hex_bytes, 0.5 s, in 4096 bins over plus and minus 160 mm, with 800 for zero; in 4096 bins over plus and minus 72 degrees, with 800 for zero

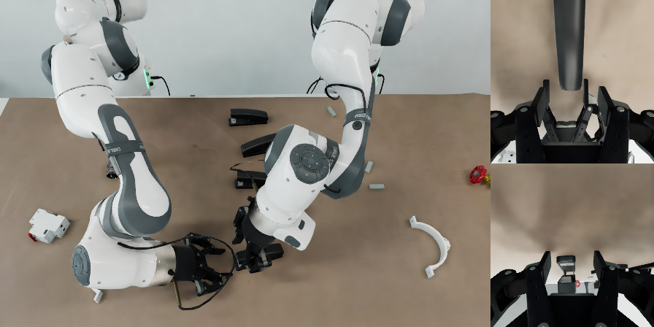R -36 876 332, 70 67 25, -30 -5 95, 58. L 3 817 332, -31 95 -7, 30 3 -95, 58. Camera 891, 1 81 58, 100 -2 0

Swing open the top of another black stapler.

7FE7FB7FA7FE80080756E8017FD7FD8017FF803555
